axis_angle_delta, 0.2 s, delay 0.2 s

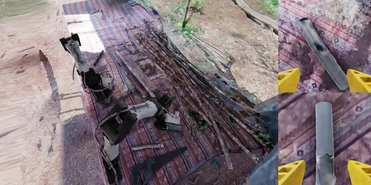R 377 -268 41, 37 -28 -88, -59 -81 1, 59. L 105 88 81, 34 28 -90, 48 -87 -9, 66. Camera 96 -508 881, 22 51 -83, 92 -39 0

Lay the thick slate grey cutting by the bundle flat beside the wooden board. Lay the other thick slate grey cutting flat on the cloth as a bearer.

right position: 0.0 -0.1 -0.5; rotation: -0.09 0.54 0.84 1.4; gripper: 5.8
left position: 0.9 -0.7 0.6; rotation: -0.28 -0.19 0.94 10.2; gripper: 6.6
